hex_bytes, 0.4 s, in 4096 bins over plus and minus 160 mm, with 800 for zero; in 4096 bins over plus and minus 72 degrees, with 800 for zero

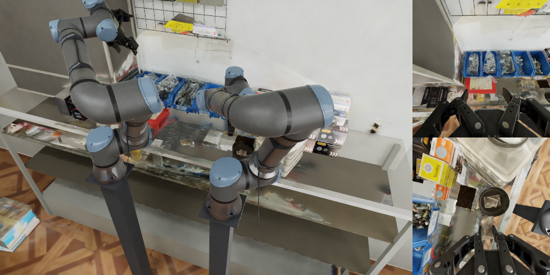R 117 844 1040, 0 100 0, -1 0 -100, 30. L -370 556 1280, 18 87 45, 94 -2 -34, 87. Camera 978, 0 65 76, 100 0 0

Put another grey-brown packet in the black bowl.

90A874AA4800800800FF7800800800800800800004
